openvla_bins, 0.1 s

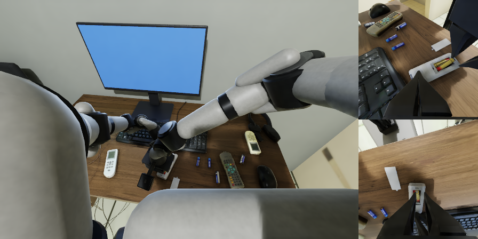R -76 201 577, -2 71 71, -94 -26 22, 18. L -38 151 643, 56 83 5, -73 52 -45, 0. Base. Camera 597, -1 -70 -72

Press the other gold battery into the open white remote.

129 129 128 124 122 128 56 128 128 128 128 128 128 0 128 128 128
